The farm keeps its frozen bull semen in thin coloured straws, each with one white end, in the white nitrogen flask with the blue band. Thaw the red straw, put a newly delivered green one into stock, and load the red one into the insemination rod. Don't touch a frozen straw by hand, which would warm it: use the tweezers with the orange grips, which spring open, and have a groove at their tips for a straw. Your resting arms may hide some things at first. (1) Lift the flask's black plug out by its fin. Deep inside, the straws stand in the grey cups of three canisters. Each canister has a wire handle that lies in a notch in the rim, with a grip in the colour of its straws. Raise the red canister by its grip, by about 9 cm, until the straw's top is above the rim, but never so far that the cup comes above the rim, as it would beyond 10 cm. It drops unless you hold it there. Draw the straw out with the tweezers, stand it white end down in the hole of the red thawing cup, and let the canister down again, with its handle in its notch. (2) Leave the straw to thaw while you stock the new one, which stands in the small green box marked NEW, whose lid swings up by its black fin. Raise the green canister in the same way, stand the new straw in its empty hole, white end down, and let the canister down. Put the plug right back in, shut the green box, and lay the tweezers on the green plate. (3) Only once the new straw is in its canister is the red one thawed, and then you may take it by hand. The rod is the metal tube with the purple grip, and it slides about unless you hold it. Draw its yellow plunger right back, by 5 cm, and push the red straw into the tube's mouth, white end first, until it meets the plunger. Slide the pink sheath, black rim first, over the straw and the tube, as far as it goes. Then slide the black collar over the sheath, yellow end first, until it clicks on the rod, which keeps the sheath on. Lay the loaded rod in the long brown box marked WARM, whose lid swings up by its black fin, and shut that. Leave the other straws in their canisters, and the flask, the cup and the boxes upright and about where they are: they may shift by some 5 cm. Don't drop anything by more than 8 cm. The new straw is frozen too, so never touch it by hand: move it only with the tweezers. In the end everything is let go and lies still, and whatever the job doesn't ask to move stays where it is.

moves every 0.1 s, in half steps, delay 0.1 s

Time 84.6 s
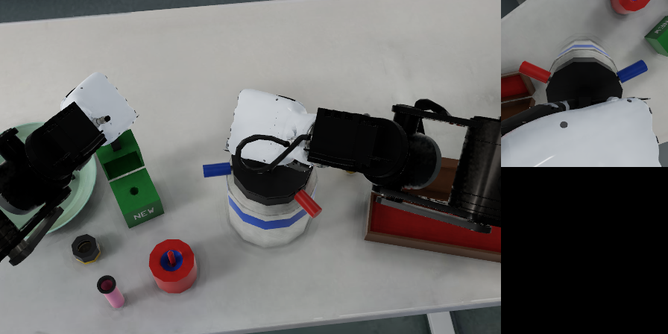C563 R505683345501599510407498537014e584616296 L444692354470595506549510587043e418622268

R502502500500500500521 L511492475
R502502500500500500505 L511494475e489488493
R502492500 L511496475e491490493
R502480500 L511492477
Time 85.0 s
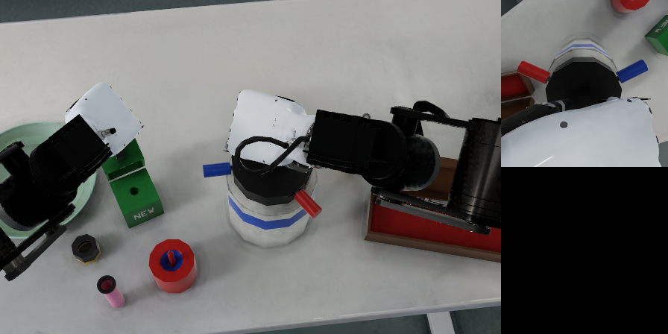C563 R505683345501599510407497537034e584616296 L447691349470595506549510587043e415621267

R502472502 L511496475
R502470502 L511502473
R504472502 L511506473
R502472502 L511506473
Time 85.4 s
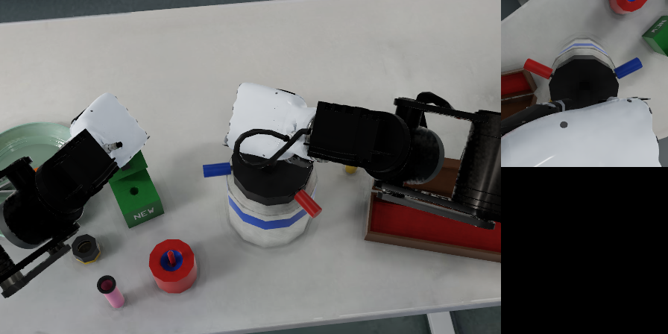C563 R505678345502599510407498537034e585614296 L449690344470595507549509587044e413620265

R502472502 L511508473
R502472502 L511510475
R502472502 L511512475
R502472502 L511514475
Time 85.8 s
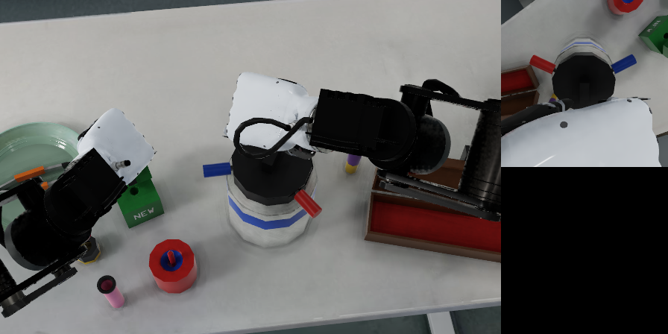C563 R505673345502599510407498537034e585611296 L452692340470595507549509587044e412621263

R502470502 L511516475
R502470502 L511518477
R502482502 L509520479
R502492502 L509522479
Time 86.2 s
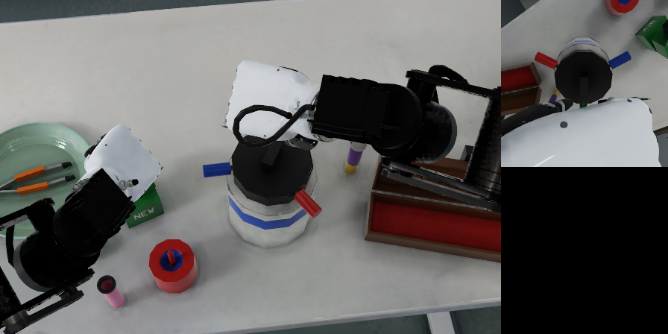C563 R505668345502599511407498537034e586608296 L453694336470595507549509587044e412623262

L508516485
L508516487
L507516489
L507516489
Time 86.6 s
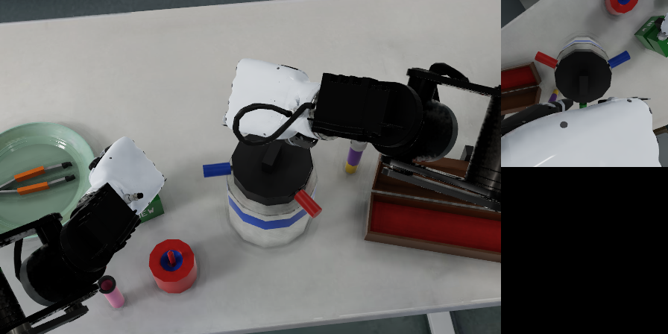C563 R505668345502599511407497537034e586608296 L454697333470595506549509587044e412625262

L507514491
L505514491
L505504493
L504492497
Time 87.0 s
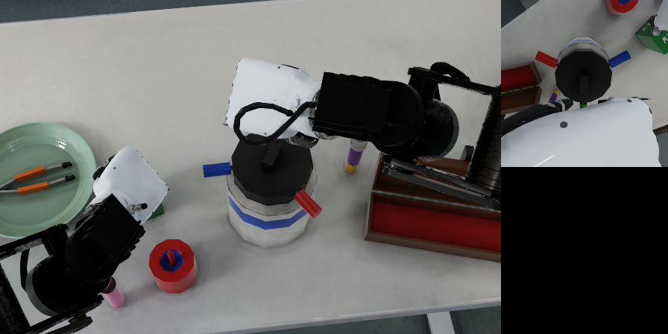C563 R505668346502599511407498537034e586608296 L455700331470595506549510587044e412626261

L502488500
L500486502
L498488500
L500488502
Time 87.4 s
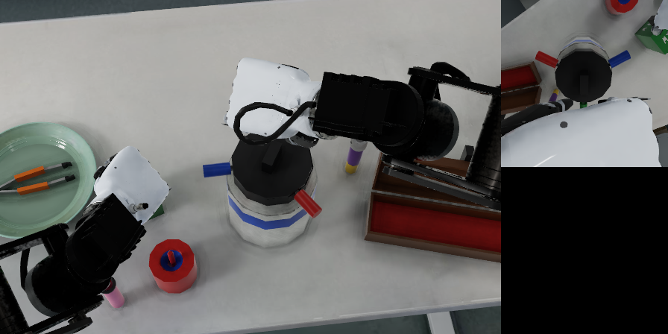C563 R505668346502599511407498537034e586608296 L456698331470595506549510587044e412626261

L500490502
L500490500
L500490500
L500490500e499508496
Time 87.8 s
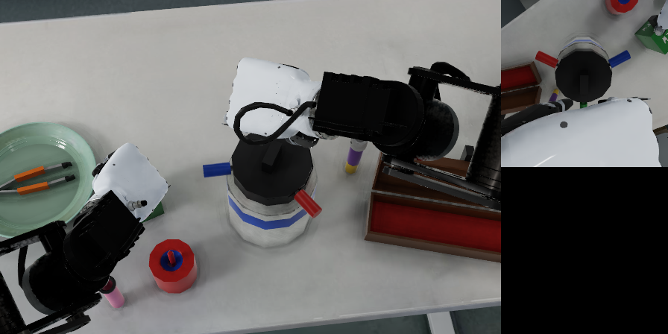C563 R505668346502599511407498537034e586608296 L456696331470595506549510587044e411625261

L500490500e499508496
L499498496
L498496498
L500492500
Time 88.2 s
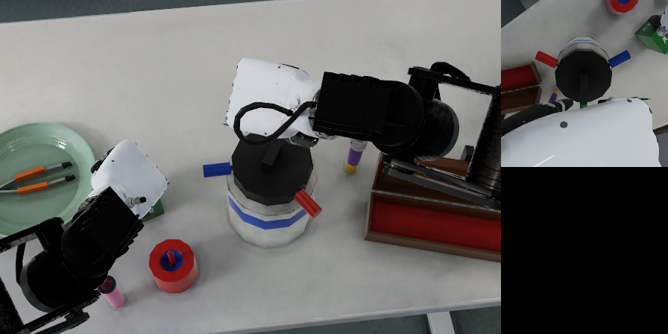C563 R505668346502599511407498537034e586608296 L456694331470595506549510587044e411625260

L500490500
L500490500
L500494500
hold
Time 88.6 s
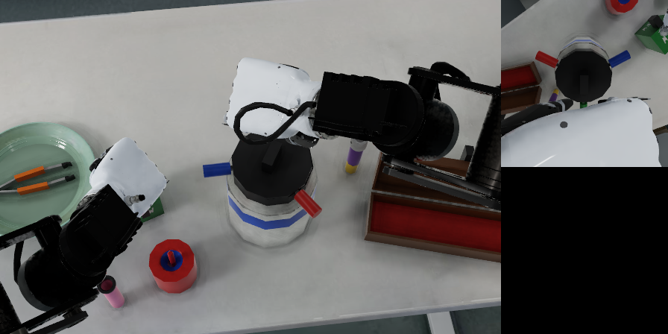C563 R505668346502599511407498537034e586608296 L456693331470595506549510587044e411625260

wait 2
R498504498495504505500e504506500
R496508498484512518500e514524500
R496516501471526537500e529548498
R507524511459540551500e543570493
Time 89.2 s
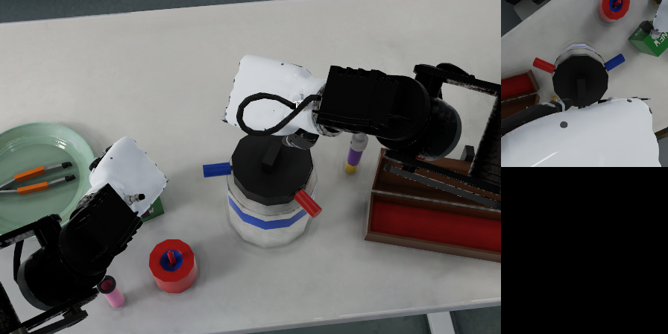C563 R504667345492600503410491543034e588611295 L456693331470595506549510587044e411625260

R525530525450552560500e552584484
R551534543446562564500e560590473
R582544555446570564500e561592463
R607554560446574558500e560586453
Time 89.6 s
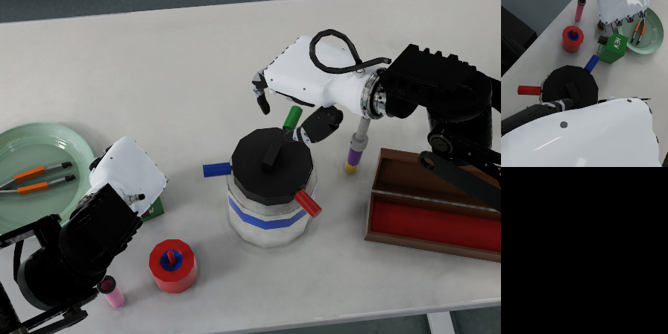C563 R508670351446582483441477578034e597626292 L456693331470595506549510587044e411625260

R624566556450572548500e555574450
R624566544457564539500e546560451
R607560530468550528500e535544458
R571542515480532516500e524526473
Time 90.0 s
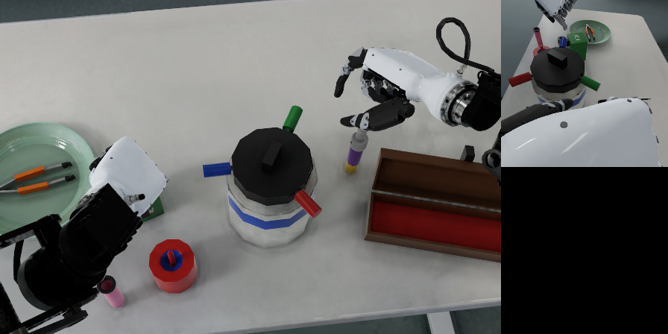C563 R531679362416554494489494599034e607639284 L456693331470595506549510587044e411625260

R530522502491514505500e510510487
R506506499
hold
hold
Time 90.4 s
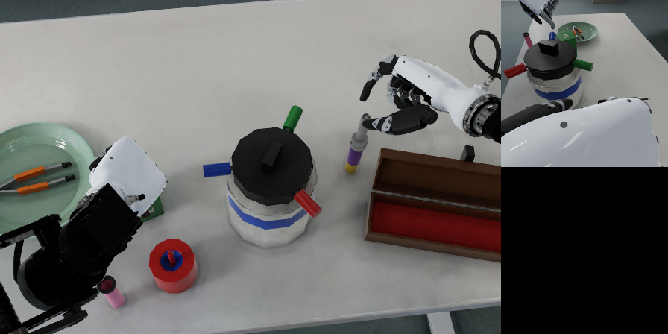C563 R537682364413550500500500600034e609642281 L456693331470595506549510587044e410625260

hold
R500514498 L502492496498494486500
R500524498500498500500 L507484493496490469500
R498530498 L501484492497488463500
R496530500 L497486490497486463500
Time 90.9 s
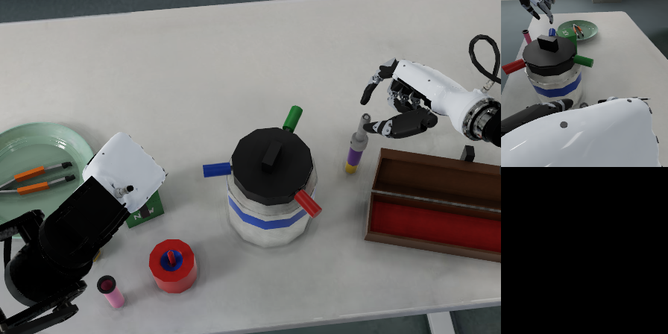C563 R537685364413550500499499600035e609643281 L458690330484599504546504588044e408624257

R494530497 L497486490496486465500
R494528497 L497488490496488467500
R496520498 L497494494497492479500
R496518498 L497496494496492481500
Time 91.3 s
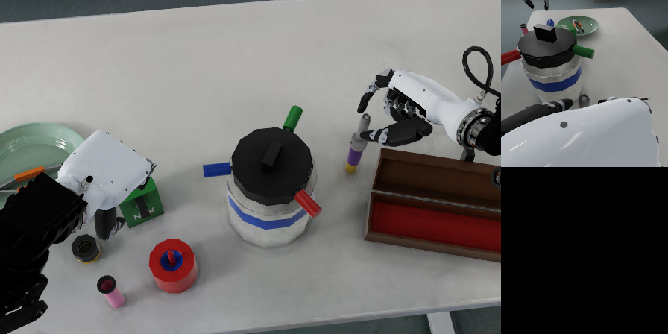C563 R537690364413550500499500600035e607645280 L459687329508600501539496592044e404624251

R496518500 L503492494497492475500
R496520498 L497492494499492478500
R498516498 L495494493497492477500
R498514498 L499492494497492477500
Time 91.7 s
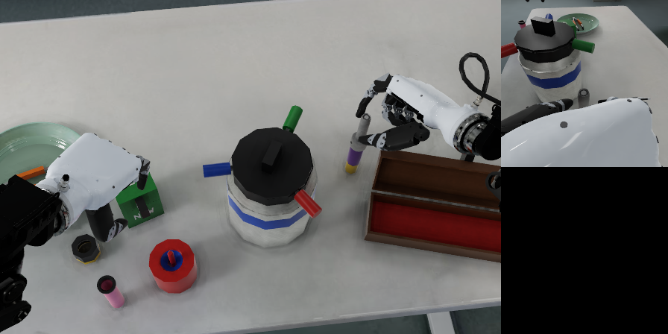C563 R537693364413550500499500600035e606646280 L460684327525597500534491594044e402624247

R496512500 L497494496497490479500
R496508498 L497498496498494486500
R496504498500498500462 L494502497499498494500
R498502498500498500462 L496502500
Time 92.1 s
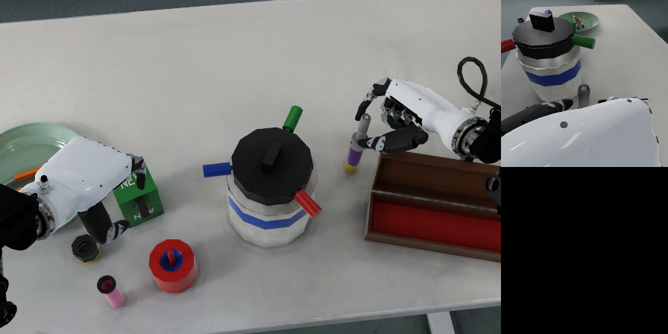C563 R537695364413549499499500600025e605647280 L461683326537593500529489595044e401624245

R498502500500500500489
R498502500500500500492
R498500500500500500492
R498500500500500500492
R498490500 L500492498500494486500
R498478500 L505484495498488469500
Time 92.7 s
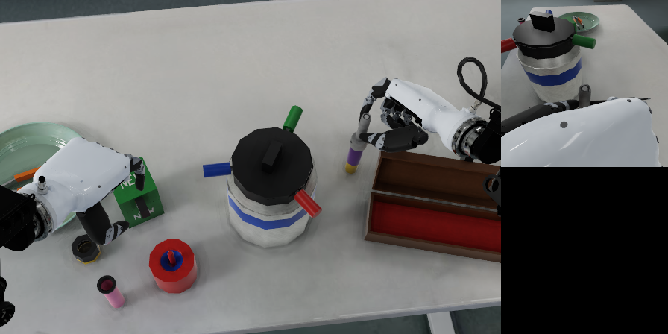C563 R537695364413549499499500600013e605647280 L461683327539592500527488595044e401624244

R500470500 L503486490495488463500
R503466504 L503490488495488463500
R504478502 L497496494496492481500
R502488502 L497504494
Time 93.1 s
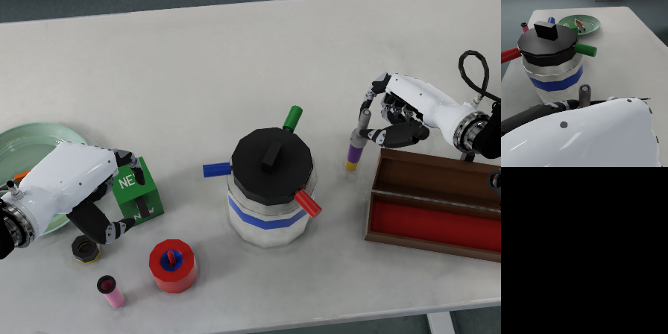C563 R536691363413550499499500600013e607645280 L462679326560580502516485598044e400625240

R502494502
R502496502
R502496502
R502496502
R502496502
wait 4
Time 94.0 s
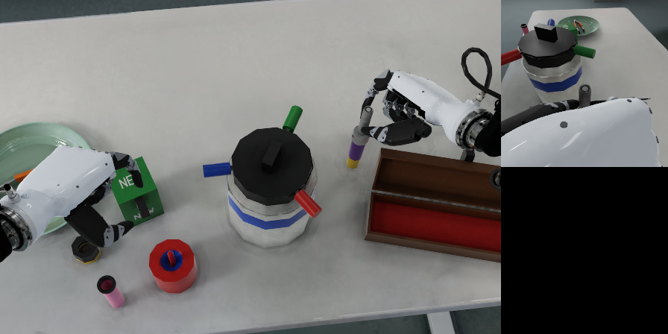C563 R537690363413550499499500600013e607645280 L462679325560580502516486598044e399625239

R498490500500498500492e502494502
R493466493502494502492e512484501
R488436484504490502492e524470501
R485414472506488503492e534456498
R485400456506486503492e543444495
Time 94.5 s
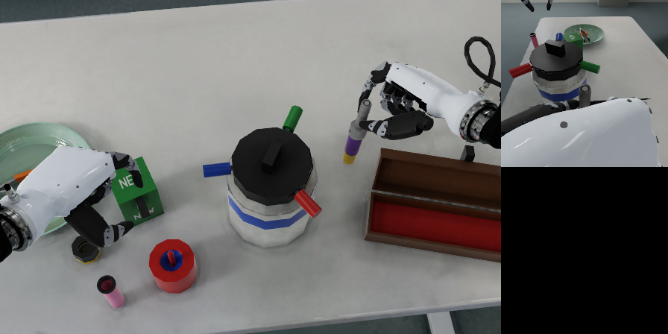C563 R534681361412547495494499600013e610641280 L462679325560580502516486598044e399625239

R485398440506482501492e548438490
R489406424504480499492e546434484
R493420414500482496492e545436477
R497436411499484494492e539442475
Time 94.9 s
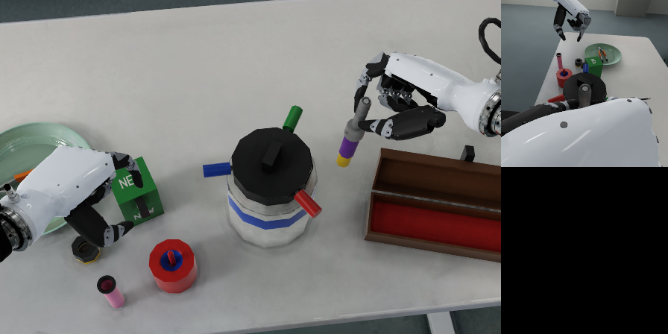C563 R530662347413546484481497598013e619629278 L462679325560580502516486598044e399625239

R500452419499486494492e533452474
R502470434499488494492e525464479
R505486460499494496492e514478486
R504496484e507490493
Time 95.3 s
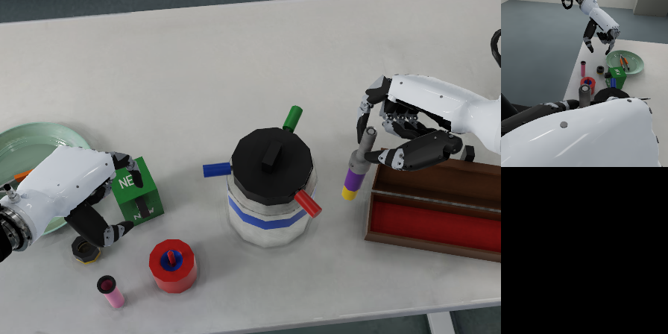C563 R529653331416548475471499596013e625621274 L462679325560580502516486598044e399625239

R504502499
hold
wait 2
R465498473500492500492e490498513
R397488408502478500492e467494536
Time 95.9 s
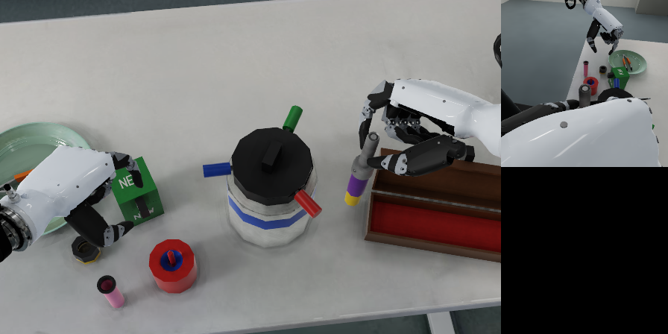C563 R529653330417549475471499596013e624619274 L462679325560580502516486598044e399625239

R352480344502464502492e449490554
R382482350502466500492e452488546
R447490423502482500492e475492523
R486496482
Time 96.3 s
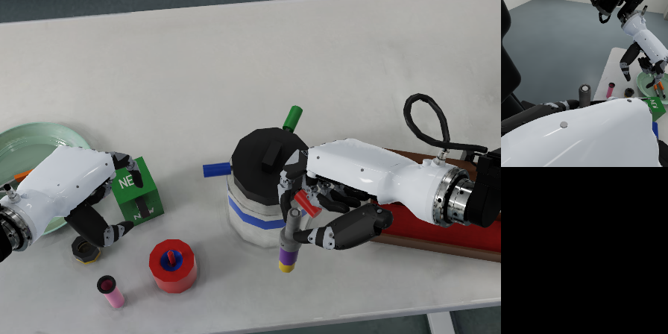C563 R508650306422549460454499589013e618618281 L462679325560580502516486598044e399625239

hold
hold
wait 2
L511504495501500494500e502508498
L540516483498502482500e506526497
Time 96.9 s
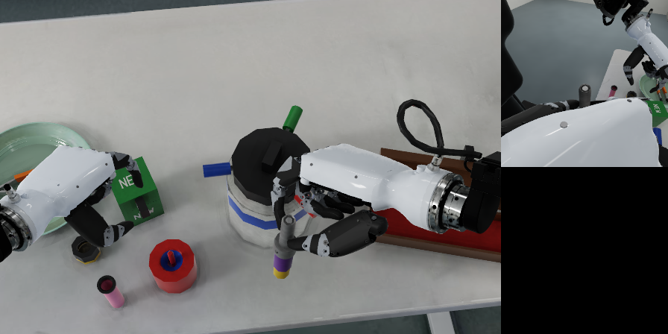C563 R507650305423549460453498588013e617617282 L462679325561580502516486598044e400626239

L581528462494504467500e513550494
L612530443490502450500e520572486
L626524431488498438500e530588473
L620512428486490432500e537596458
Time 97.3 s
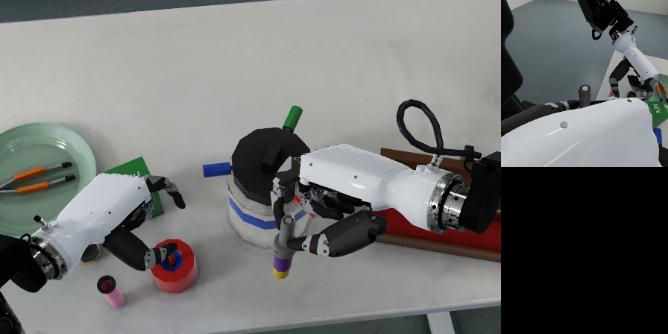C563 R507650305423549460453498588013e617617282 L478683318579561500512485598044e402635236

L605498433487482430500e545598443
L582488444486474432500e553590432
L556482457486470438500e555576428
L532482470486470448500e553560432
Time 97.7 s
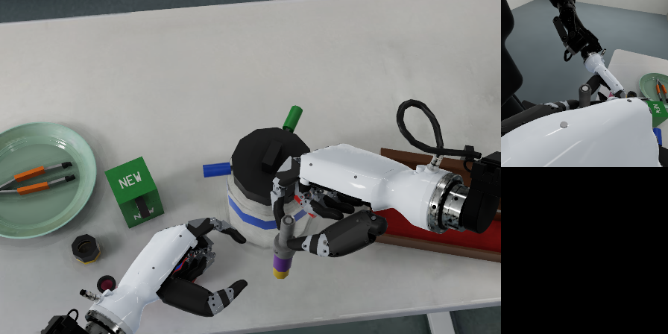C563 R507650305423549460453498588013e617617282 L497681307598519509492491599044e411652226

L515488480489472460500e543542443
L506494487493482477500e529524463
L503498494497492490500e514510484
hold
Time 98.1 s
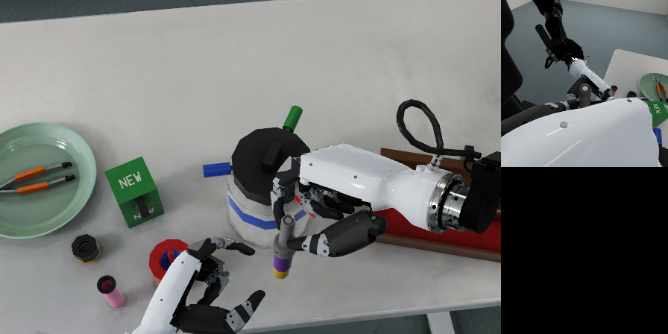C563 R507650305423549460453498588013e617617282 L500678303597498524476500597044e418660217

hold
hold
hold
L506500501
L514498502
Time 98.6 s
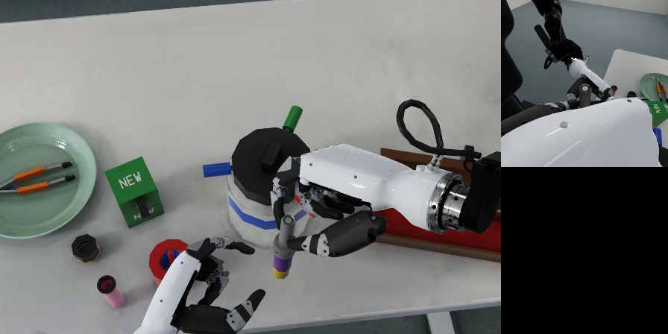C563 R507650305423549460453498588013e617617282 L500678303597496525475500597044e418660217

L516498504
L509496505
L510496503500500500493e518512488
L512498503500500500493e522514487
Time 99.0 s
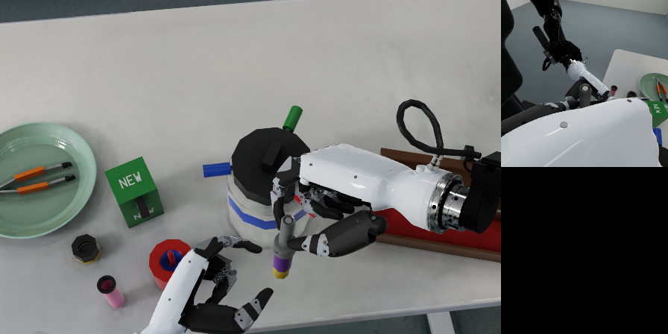C563 R507650305423549460453498588013e617617282 L502678304597497525475500597044e420662217

L514500500
L512498501
L508500503
L510500503
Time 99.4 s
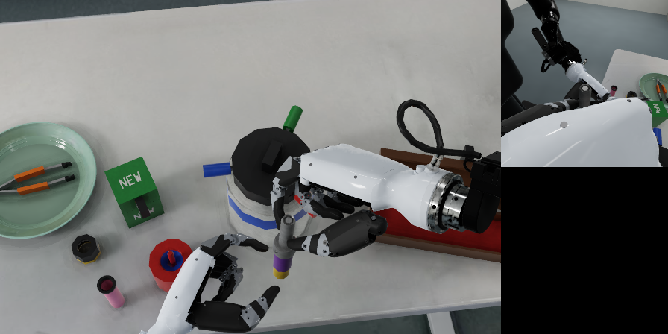C563 R507650305423549460453498588013e617617282 L504677304597496525475501597043e423664216

L510498501e515510494
L510496503e517510492
L510500501
L510500501
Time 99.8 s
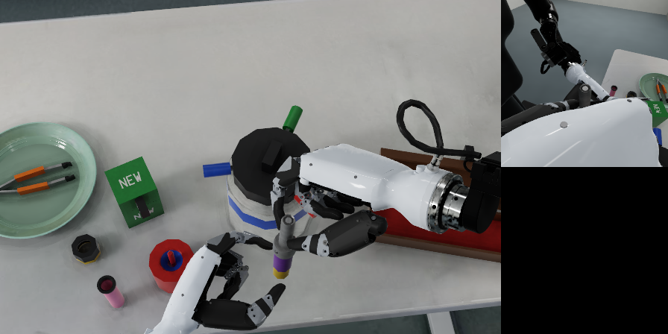C563 R507650305423549460453498588013e617617282 L506677305597496525475501597043e425665216

L508500501
L508498501500500502494
L508498503500500502494
L510496503
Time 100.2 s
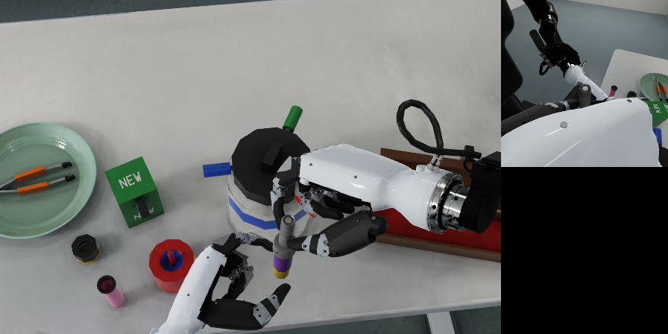C563 R507650305423549460453498588013e617617282 L507678305597497525475501597039e426666216

L506496503e513506496
L502496502502500500466e509504493
L502500498500500498466
L502502498500502500489
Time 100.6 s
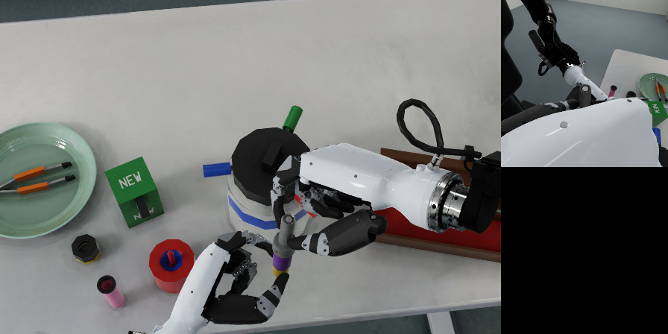C563 R507650305423549460453498588013e617617282 L508677306597497525475500597016e428667216

L500502500500502500488
L500500500500500500488
hold
hold
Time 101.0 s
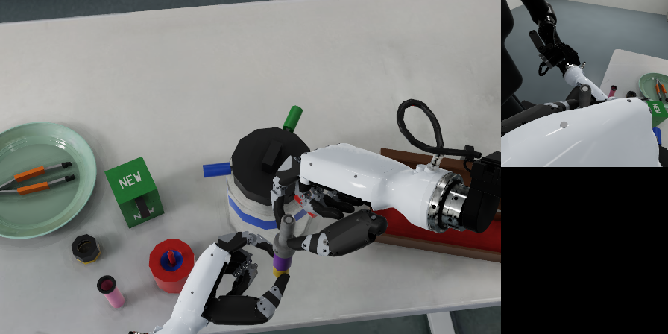C563 R507650305423549460453498588013e617617282 L508677306597497525475501597016e428667215

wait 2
R500500500500500500540
R500500500500500500540
R500500500500500500527
R500500500500500500507
hold
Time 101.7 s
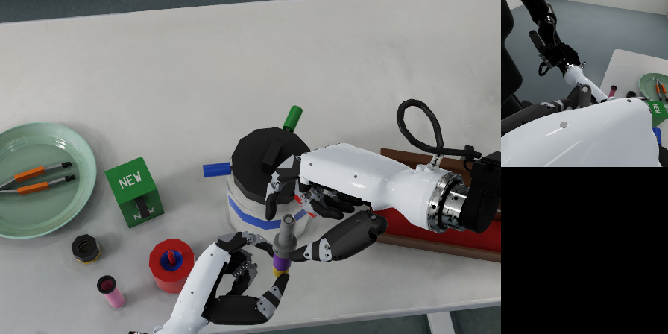C563 R507650305423549460453498588042e617618282 L508677306597497525475501597016e428667215

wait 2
R500510500495500509500
R500520500490500519500
R506534503485502520500
R505534505483502520500
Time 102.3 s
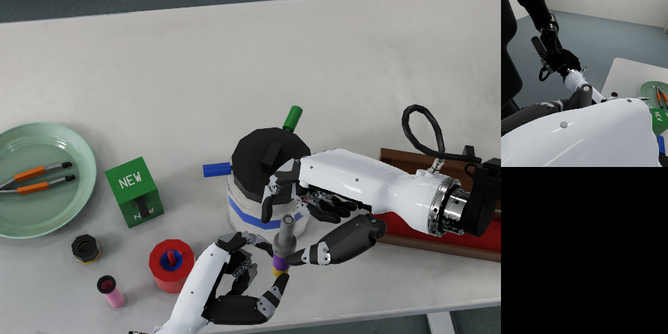C563 R506652305419540457452497588042e618621281 L508677306597497525475501597016e428667215

R503534504483502520500
R503534504485504520500
R502534500485502522500
R502534500485502522500
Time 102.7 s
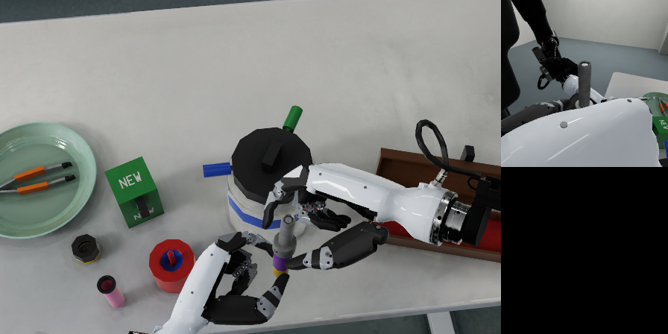C563 R507657305414522455453498588042e620628278 L508677306597497525475501597016e428667215

R502534502485502520500
R500532500486500518500
R500522500490500513500
R500518500493502511500
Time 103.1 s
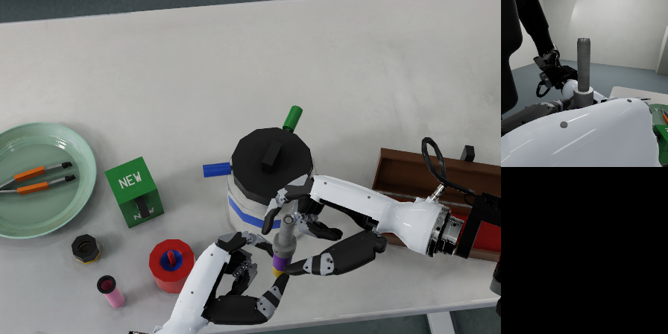C563 R507662306412506453453499588042e619635276 L508677306597497525475501597016e428667215

R500518500493502511500
R500522500490500513500
R500516500493500509500
R500516500493500507500
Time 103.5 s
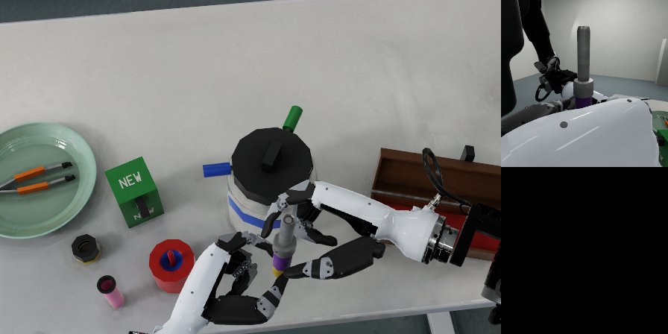C563 R507664306412496454454499589042e618640275 L508677306597497525475501597016e428667215

R500514500493500509500
R500514500495500505460
R500508498498500502460
R500504498500500500479
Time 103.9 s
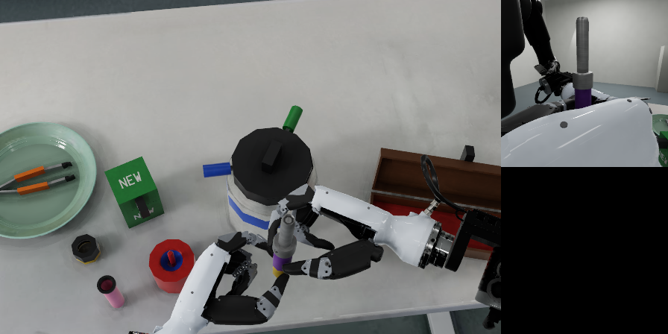C563 R507666306412490454453500588021e617642274 L508677306597497525475501597017e428667215

R502504502500502500488
R502502502500502500488
R502502502500502500488
hold
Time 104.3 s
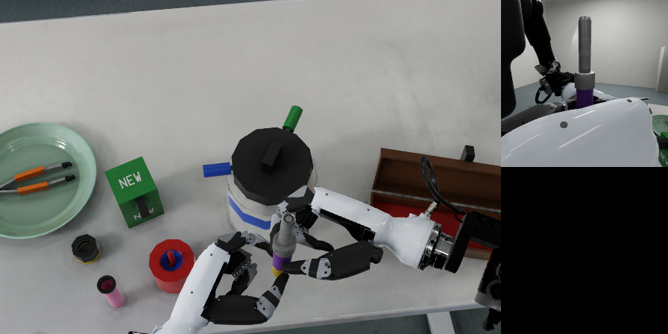C563 R507666306412490454453500588017e617643274 L508677306597497525475501597017e428667215

hold
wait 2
L500512500
L500524500
L500532500
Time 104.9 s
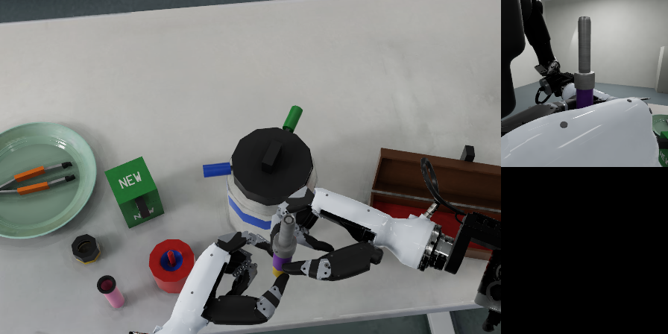C563 R507667305412490454454500589017e617643274 L508678306597496525475500597017e428667215

L500534498
L500534498
L500534498
L500524498
